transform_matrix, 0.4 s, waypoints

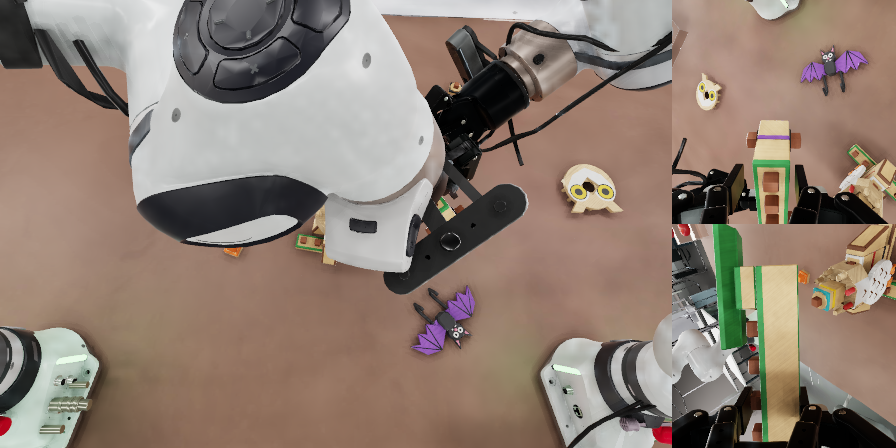R 283 -114 333, -46 74 -50, -16 -62 -77, 44. L 197 -128 384, 19 -46 -87, -46 74 -49, 47. Camera 5 1 790, 37 -2 -93, 2 -100 3
right matrix: 0.875 -0.156 -0.457 0.283 0.276 -0.616 0.738 -0.114 -0.397 -0.772 -0.496 0.333; gripper: 0.044
left matrix: -0.868 -0.459 0.192 0.197 -0.493 0.741 -0.456 -0.128 0.067 -0.490 -0.869 0.384; gripper: 0.047

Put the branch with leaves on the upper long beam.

right matrix: 0.893 -0.162 -0.420 0.296 0.260 -0.576 0.775 -0.114 -0.367 -0.801 -0.472 0.337; gripper: 0.004
left matrix: -0.803 -0.579 0.142 0.237 -0.563 0.659 -0.499 -0.084 0.195 -0.481 -0.855 0.408; gripper: 0.048
